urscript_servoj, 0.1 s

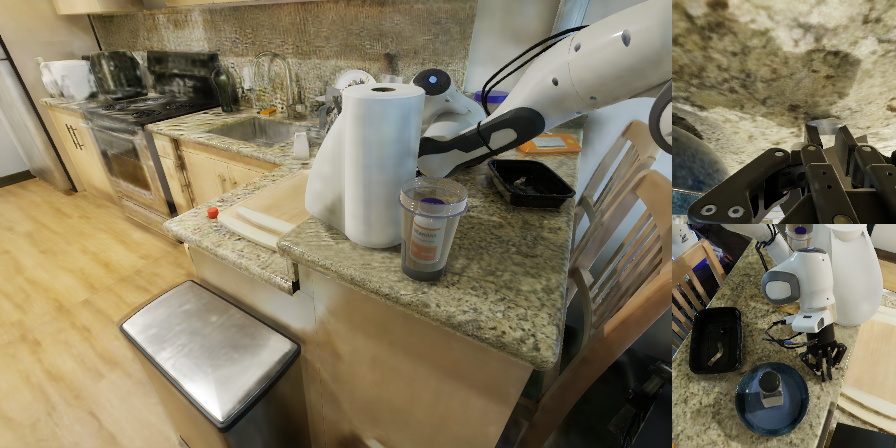R joints 3 51 -12 -70 -27 154 52, 888 -104 18, 56 -36 -74, 54 84 0, 19. Camera 261 574 377, 69 -49 -53, -59 -80 -2
servoj([0.0598, 0.8984, -0.2018, -1.2148, -0.4681, 2.6946, 0.9038])
rq_move(201)

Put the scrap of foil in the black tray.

servoj([0.0716, 0.8667, -0.2077, -1.2553, -0.4767, 2.7005, 0.9150])
rq_move(255)
